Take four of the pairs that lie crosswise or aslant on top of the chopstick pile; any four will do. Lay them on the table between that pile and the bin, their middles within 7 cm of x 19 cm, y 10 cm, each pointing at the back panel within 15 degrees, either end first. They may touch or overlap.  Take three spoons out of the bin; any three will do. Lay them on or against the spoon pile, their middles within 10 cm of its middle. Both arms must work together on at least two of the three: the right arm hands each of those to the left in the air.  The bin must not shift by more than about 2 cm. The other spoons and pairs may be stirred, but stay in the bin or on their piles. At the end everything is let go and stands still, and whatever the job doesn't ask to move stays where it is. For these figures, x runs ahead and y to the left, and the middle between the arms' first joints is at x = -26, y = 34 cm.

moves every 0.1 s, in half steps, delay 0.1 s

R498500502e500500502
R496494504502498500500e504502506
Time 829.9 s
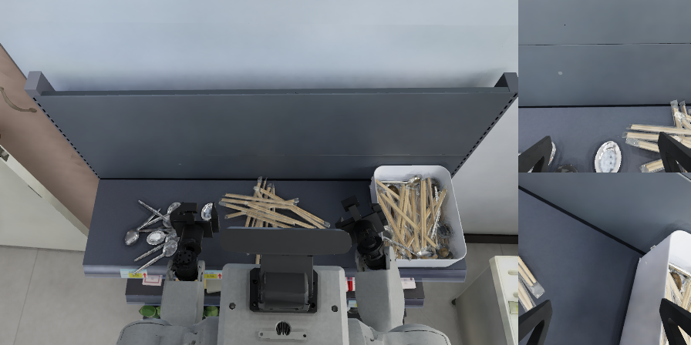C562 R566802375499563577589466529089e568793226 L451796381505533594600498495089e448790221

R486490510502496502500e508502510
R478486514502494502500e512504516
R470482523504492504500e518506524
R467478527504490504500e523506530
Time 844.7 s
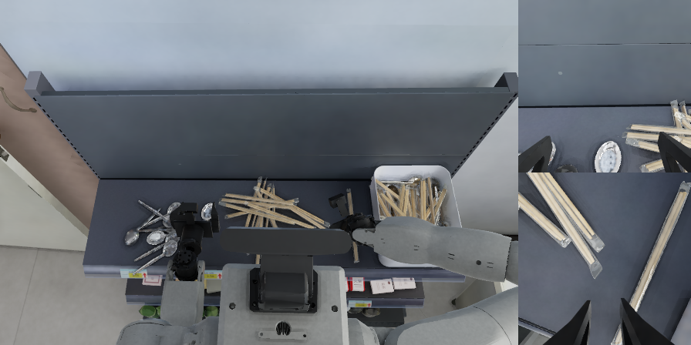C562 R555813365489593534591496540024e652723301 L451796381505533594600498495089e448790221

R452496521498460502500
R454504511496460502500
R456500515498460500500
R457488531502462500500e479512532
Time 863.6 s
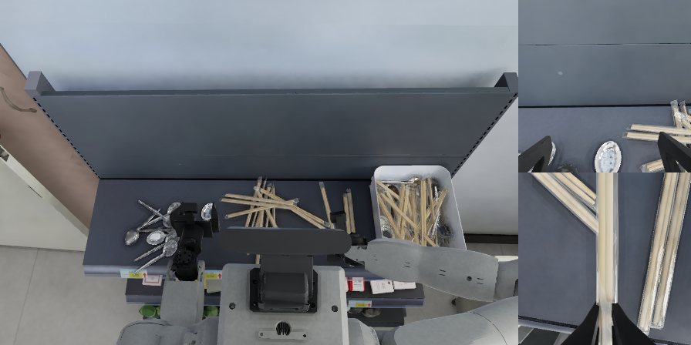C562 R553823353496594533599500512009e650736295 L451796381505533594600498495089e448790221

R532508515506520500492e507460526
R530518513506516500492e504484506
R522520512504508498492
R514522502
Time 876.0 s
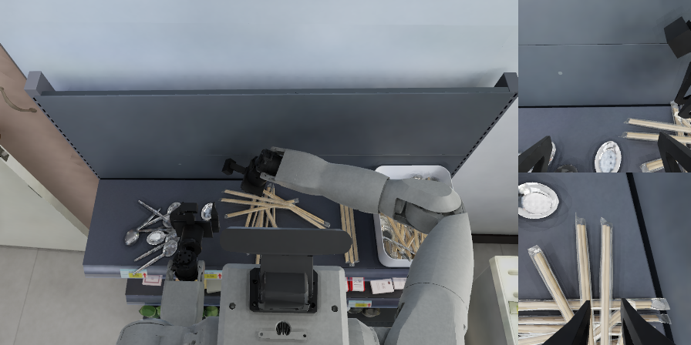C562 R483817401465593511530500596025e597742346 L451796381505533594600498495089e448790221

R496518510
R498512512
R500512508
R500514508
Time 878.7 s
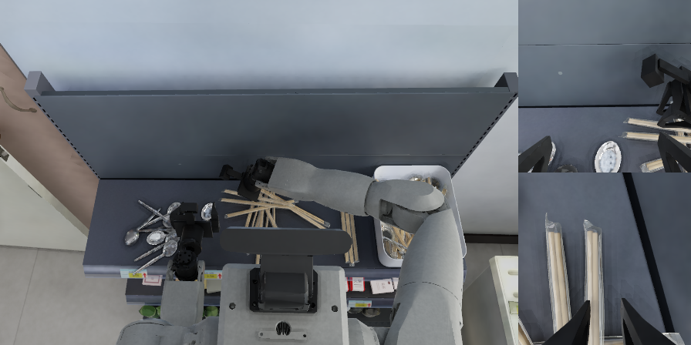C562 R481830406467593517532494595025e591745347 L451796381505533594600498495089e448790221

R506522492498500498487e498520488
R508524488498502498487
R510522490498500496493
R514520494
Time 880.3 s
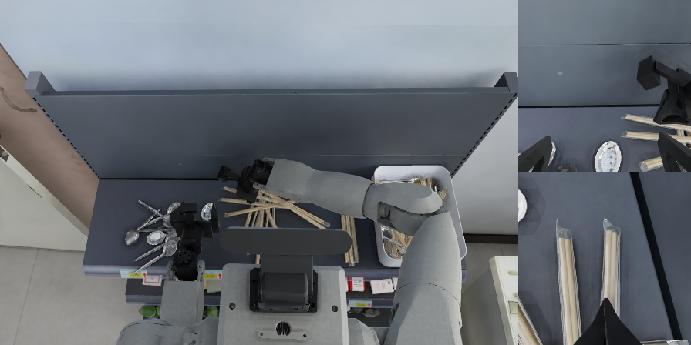C562 R479829403466593516530495595000e591746346 L451796381505533594600498495089e448790221

R546422483
R554418483
R538454485
R520488496e518482500
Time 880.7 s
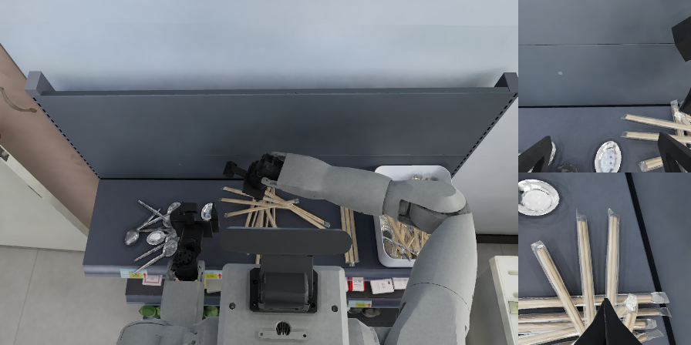C562 R486814400466593516531495595000e600741345 L451796381505533594600498495089e448790221

R510504504e504490504
R502508492
R498504494
R498502494
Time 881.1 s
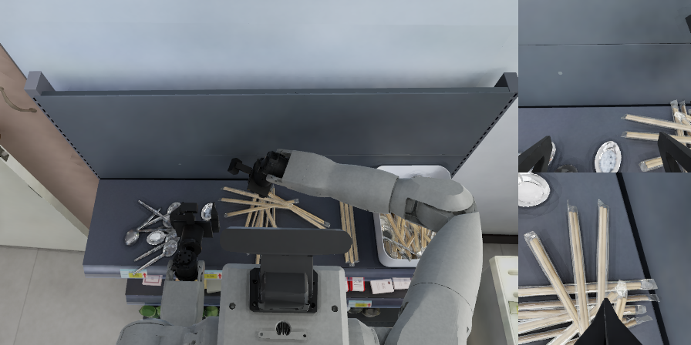C562 R489813401468593517532494595000e603739345 L451796381505533594600498495089e448790221

R500504494
R500502496
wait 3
R480512510500504500531
R464522519500506500531
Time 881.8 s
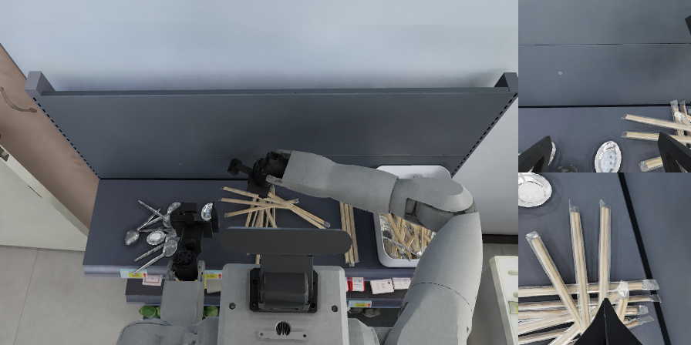C562 R489813401468593517532494595004e602739346 L451796381505533594600498495089e448790221

R456526519500504500523
R462518513500502500505e460498519
R480518510e476490514
R496516512
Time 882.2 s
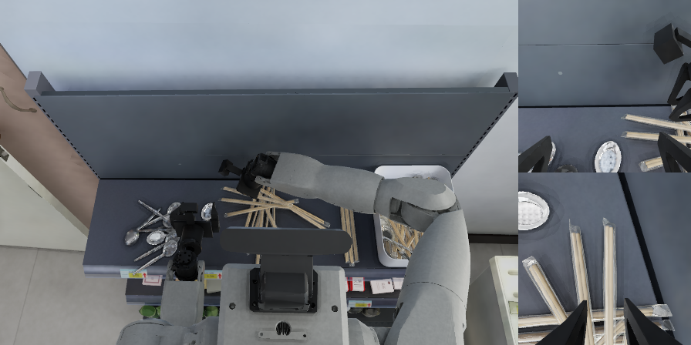C562 R481819402468593516534496594030e595742347 L451796381505533594600498495089e448790221

R500514512
R502512510
R504514508
R504516506
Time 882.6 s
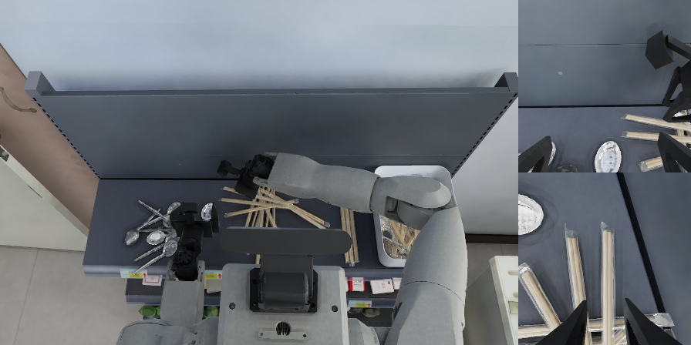C562 R480821404467593517534495594030e593742348 L451796381505533594600498495089e448790221

R504518506
R502512504
R500508502
R498506502
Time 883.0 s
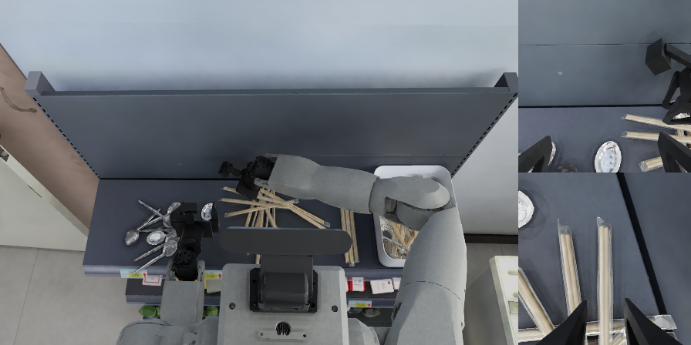C562 R481823404468593517535495594030e593742348 L451796381505533594600498495089e448790221

R500504504
hold
R502502504
R502500504
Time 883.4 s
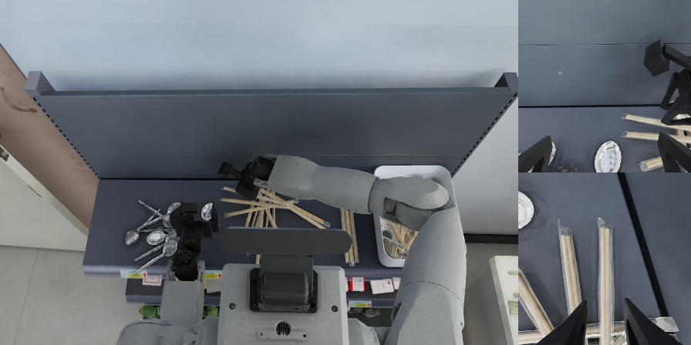C562 R481824404468593517535495594030e592743348 L451796381505533594600498495089e448790221

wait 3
R500506502
R500512502
R498516500500502500500
R496518498
R496518498
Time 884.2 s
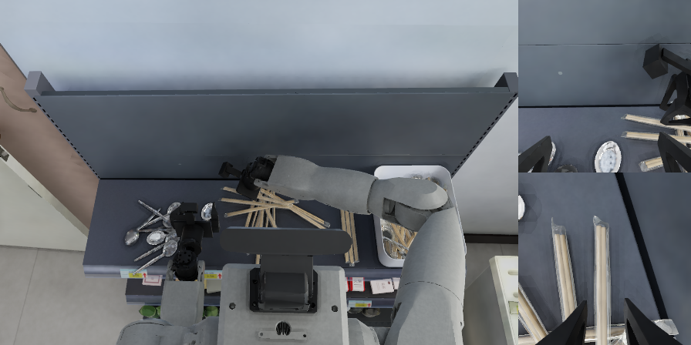C562 R481826405468593518535494593030e592743348 L451796381505533594600498495089e448790221

R498514500
R500514502
R500512500
R500514500
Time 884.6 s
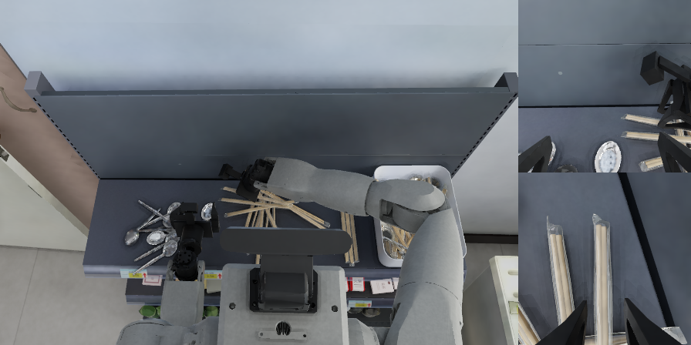C562 R481829405468593518536494593030e591745347 L451796381505533594600498495089e448790221

R498514498
R498512500
R498512498
R498514500
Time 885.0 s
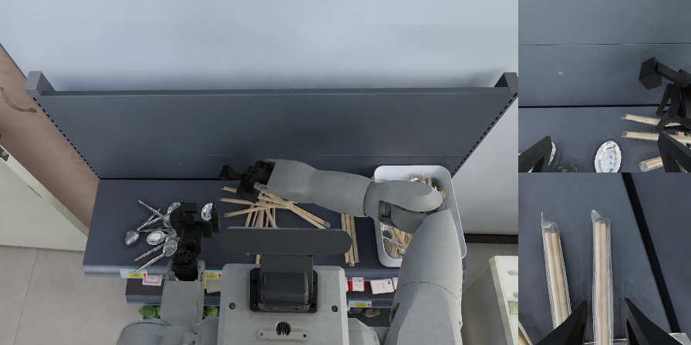C562 R481831405468593518536494593030e590746347 L451796381505533594600498495089e448790221

R500514498e496516490
R500508498e498516492
R500510494
R500500500
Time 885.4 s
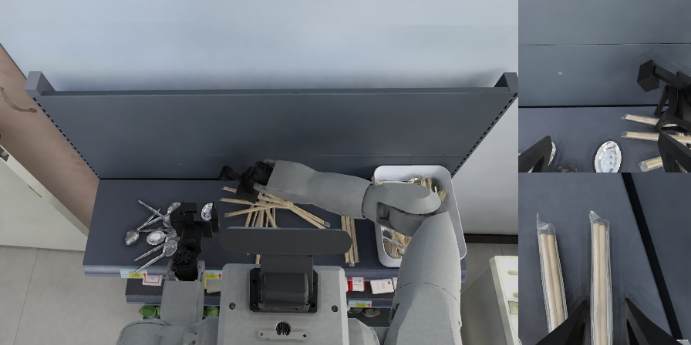C562 R480832406468593519535493593030e589748346 L451796381505533594600498495089e448790221

hold
hold
hold
R500500500500500500482
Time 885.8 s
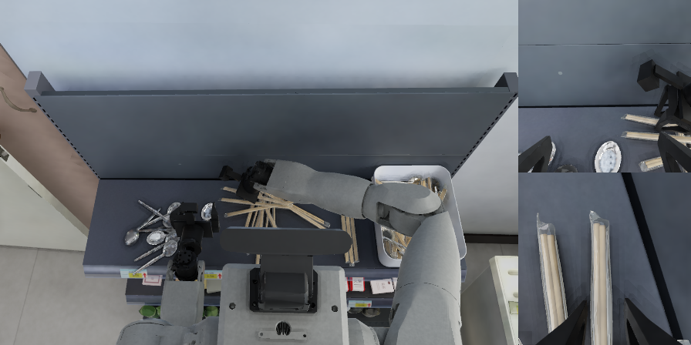C562 R480833406468593518535494593030e589748346 L451796381505533594600498495089e448790221

R500500500502500500482
R500500500502500500491
hold
hold
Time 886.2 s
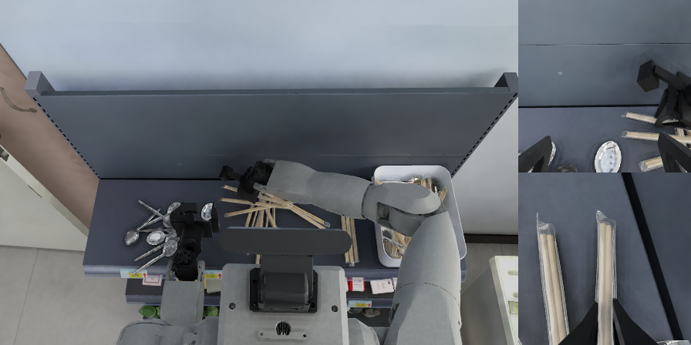C562 R480833406468593518535494593011e589748346 L451796381505533594600498495089e448790221

hold
R502500500500500500489
R502502500500500500489
R500500500500500500492
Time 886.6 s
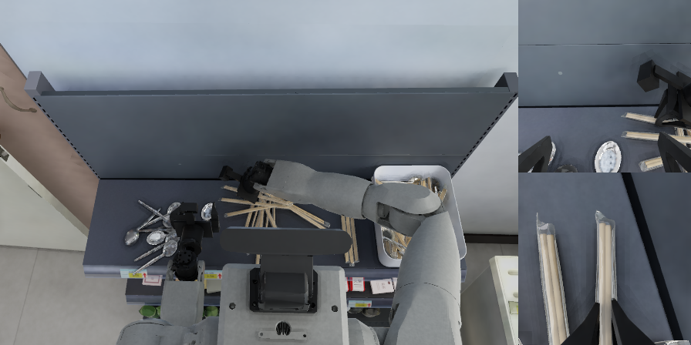C562 R480833406468593519535494593009e589748346 L451796381505533594600498495089e448790221

R500500500500500500492
R500502500500500500492
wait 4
R500482498
R500464498
R512440492
R526424491
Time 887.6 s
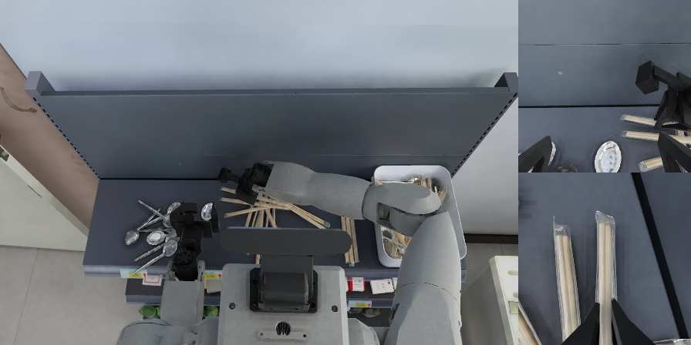C562 R479830403468593518534494594009e591747346 L451796381505533594600498495089e448790221

R544412493
R552412489
R536446491
R514480498e516476506
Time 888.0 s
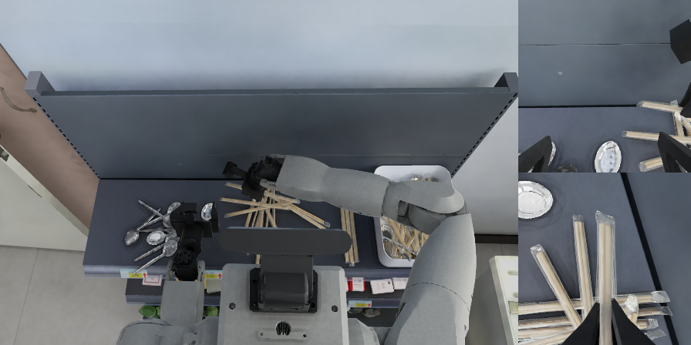C562 R486815400467593518534494594009e600742345 L451796381505533594600498495089e448790221

R506496508e502484508
R496496500
R494492502
R494492502
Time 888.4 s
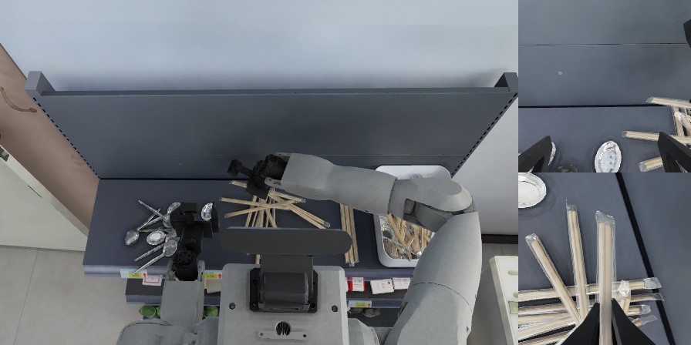C562 R489814401469593519536493593009e603739345 L451796381505533594600498495089e448790221

hold
hold
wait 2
R530504493498516500492
R558506487498530502492
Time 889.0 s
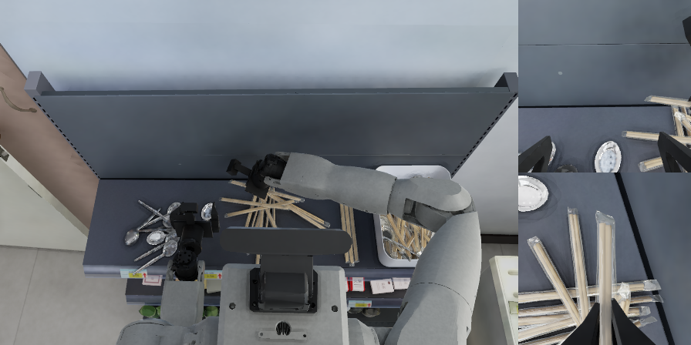C562 R488813401468593520537493593009e603740345 L451796381505533594600498495089e448790221

R576512478498536502492
R594526478496538498492e565514451
R592526478494538498492e561510453
R580514480496536502492
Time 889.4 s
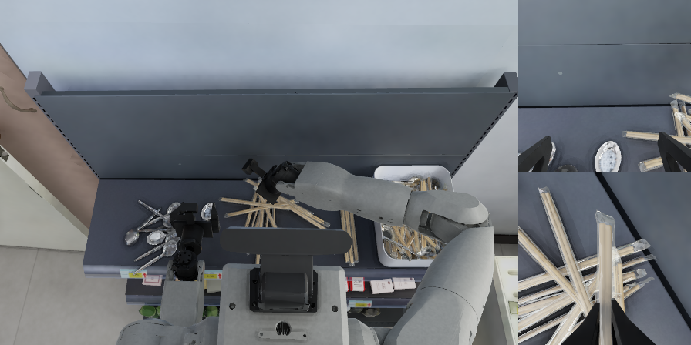C562 R501815398473593526559494580009e612743337 L451796381505533594600498495089e448790221

R574506484500536504492
R578510482498538502492e551490463
R582520476496538500492e551478469
R582514482498536500492
